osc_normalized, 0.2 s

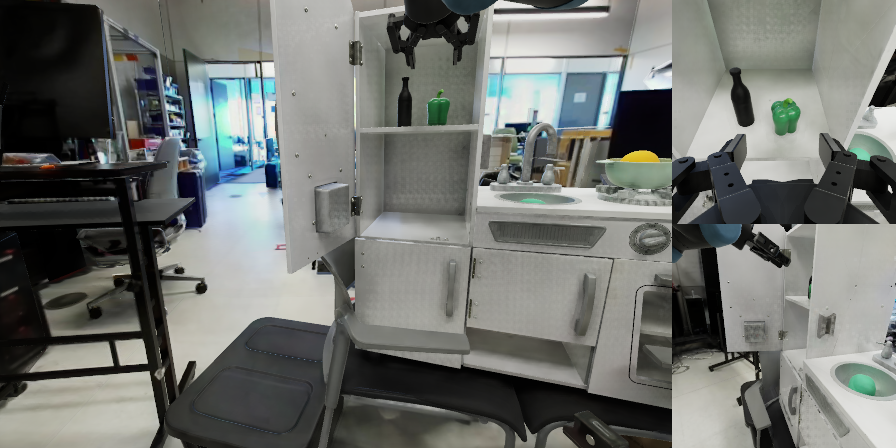R 750 39 270, 68 -54 -50, -62 -79 0, 64. Camera 204 405 133, 92 -30 -25, -31 -95 -2

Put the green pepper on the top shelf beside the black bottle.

done
